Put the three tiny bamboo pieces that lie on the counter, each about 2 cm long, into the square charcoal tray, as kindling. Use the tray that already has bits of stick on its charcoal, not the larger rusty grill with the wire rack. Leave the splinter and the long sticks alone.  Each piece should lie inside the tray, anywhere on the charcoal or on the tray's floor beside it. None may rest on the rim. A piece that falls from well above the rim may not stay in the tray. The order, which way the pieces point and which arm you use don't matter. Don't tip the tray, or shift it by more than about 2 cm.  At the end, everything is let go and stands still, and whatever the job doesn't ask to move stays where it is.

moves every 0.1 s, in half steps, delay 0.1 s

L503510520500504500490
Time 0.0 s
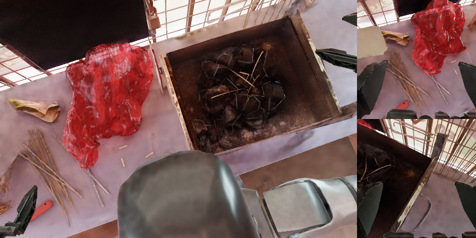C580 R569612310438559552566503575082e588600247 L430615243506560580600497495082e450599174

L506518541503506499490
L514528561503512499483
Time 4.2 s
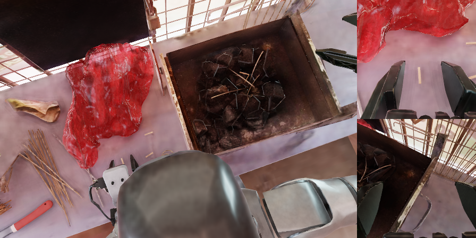C580 R569612310438559552566503575082e588600247 L466666256476553581596501528041e451629183

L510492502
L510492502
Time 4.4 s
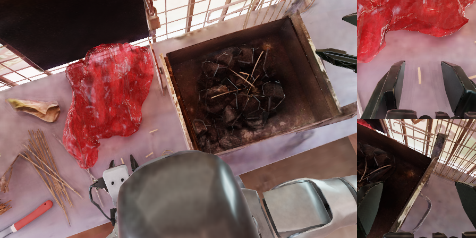C580 R569612310438559552566503575082e588600247 L466666256476553581596501528041e451629183

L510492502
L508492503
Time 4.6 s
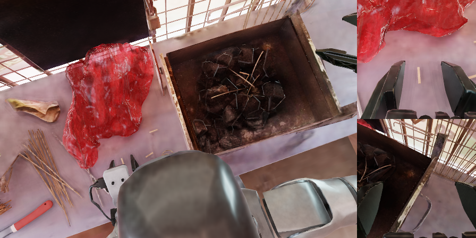C580 R569612310439559552566503575082e588600247 L467666256477553582596500527041e451629183

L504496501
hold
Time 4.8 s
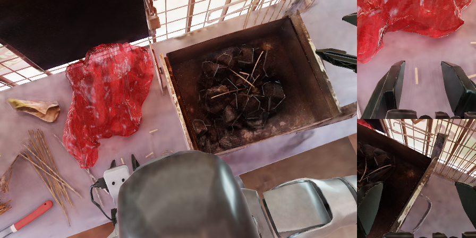C580 R569612310439559552566503575082e588600247 L467666256477553582596499527041e451629183

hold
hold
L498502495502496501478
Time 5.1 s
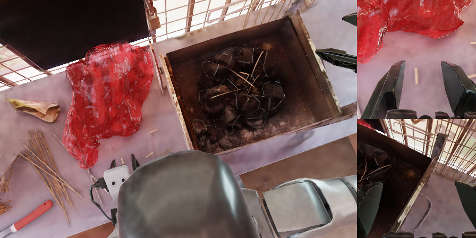C580 R569612310439559552566503575082e588600247 L467666256477553582596499527041e451629183

L495508490502494501478
L494514487499492502488
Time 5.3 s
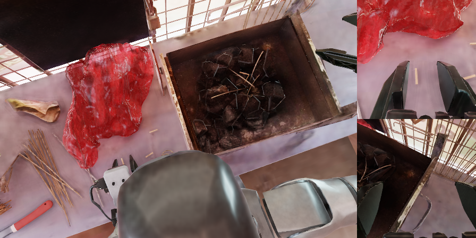C580 R569612310439559552566503575082e588600247 L467666256476552582596499529020e452628182

L494516487499492502500
L496516492500494500500
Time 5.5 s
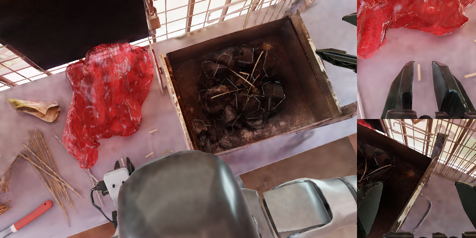C580 R569612310439559552566503575082e588600247 L466667255473552581595500531019e453629181

L496518492
L499516497
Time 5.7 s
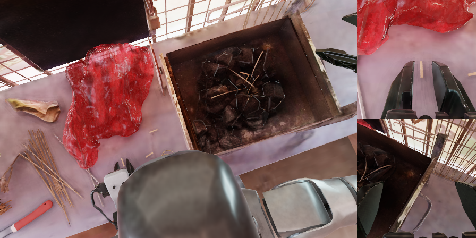C580 R569612310439559552566503575082e588600247 L466668254472552581595500532019e453629181

L501516498
L501520498
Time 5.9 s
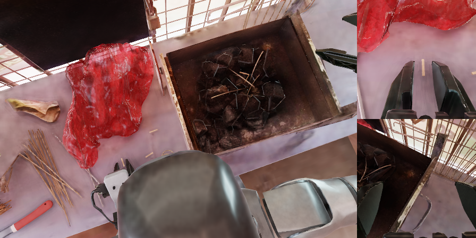C580 R569612310439559552566503575082e588600247 L466670254472552581595500532019e454629181

L501522498
L501516498500500500491
